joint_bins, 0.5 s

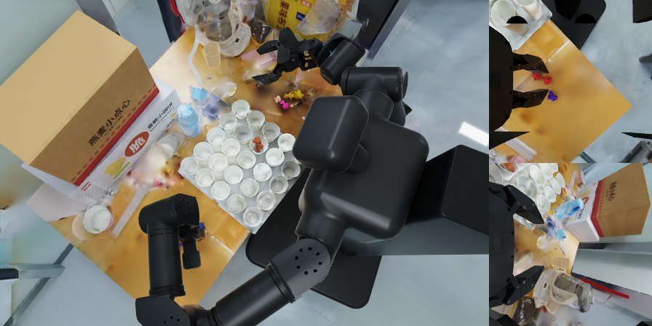R joints 27 -10 -35 -155 -7 68 42, 377 -341 162, 79 22 -57, 27 -96 -1, 108. L joints -81 58 -89 -113 -71 -89 -35, 327 297 52, 2 8 -100, 84 54 6, 44. Camera 135 281 1184, 11 -26 -96, -91 -41 0

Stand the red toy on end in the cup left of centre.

128 128 128 128 128 128 128 255 125 133 104 120 68 152 185 104
